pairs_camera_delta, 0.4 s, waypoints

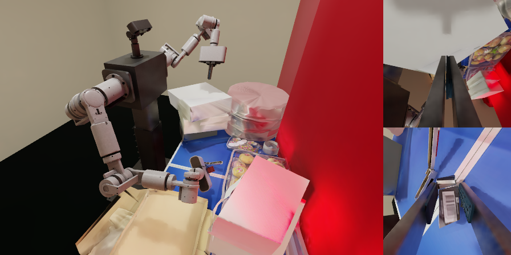R 80 238 1006, 25 18 95, 33 91 -26, 29. L 111 -314 1165, -13 99 9, 92 15 -37, 0. Camera 803, 0 -83 -56

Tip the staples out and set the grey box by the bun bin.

R: position x=+13 y=-39 z=-9 rotation rx=-8.8 ry=+2.5 rz=-3.4 grip=-4 | L: position x=+0 y=+0 z=+0 rotation rx=-0.1 ry=+0.0 rz=-0.1
